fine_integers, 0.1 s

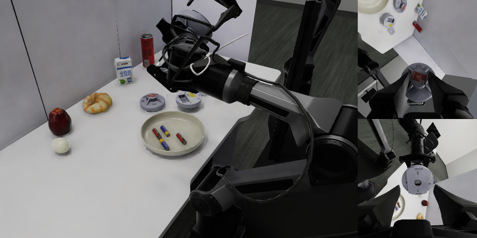R 181 42 419, 6 89 -45, 69 29 66, 77. L 186 121 382, 52 -84 -18, 70 29 66, 42. Camera -159 683 651, 43 -67 -60, -84 -54 -1
18092,4171,41861,-9376,-22254,-14053,7712,18580,12128,38189,13431,11245,-2108,4223

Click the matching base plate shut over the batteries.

17691,1238,43195,-9345,-22168,-13962,7816,18554,12113,38183,13440,11239,-2120,1960
